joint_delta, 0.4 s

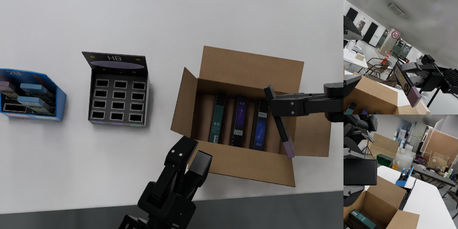R joints -50 -46 40 -74 -78 71 50, 478 -159 245, 2 95 -31, 39 -29 -87, 46. L joints -38 44 -88 -135 -8 51 39, 398 -15 254, 88 -48 0, -24 -43 -87, 59. Camera 326 28 803, 24 -1 -97, 0 -100 0

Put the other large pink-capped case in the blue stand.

R559491433519387515427487 L439446413534418529472501
